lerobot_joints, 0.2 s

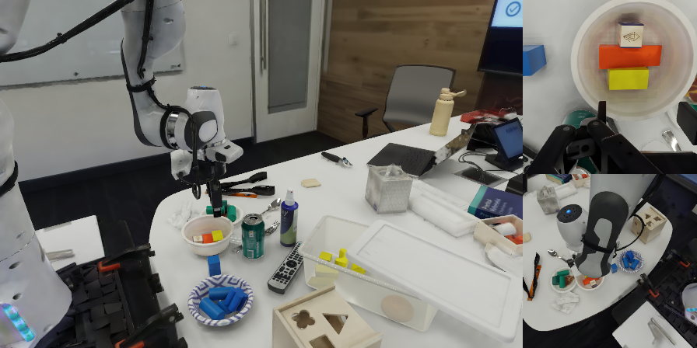R joints 24 33 3 -134 -9 169 51, 439 239 128, 1 1 -100, 28 96 1, 69. Camera 142 -521 628, 46 77 -44, 86 -51 -1
{"j1.pos": 24.4, "j2.pos": 33.1, "j3.pos": 2.6, "j4.pos": -134.4, "j5.pos": -9.2, "j6.pos": 168.7, "j7.pos": 50.7, "grip.pos": 78}

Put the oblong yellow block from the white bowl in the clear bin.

{"j1.pos": 25.2, "j2.pos": 34.0, "j3.pos": 2.0, "j4.pos": -133.3, "j5.pos": -9.2, "j6.pos": 167.4, "j7.pos": 51.3, "grip.pos": 78}
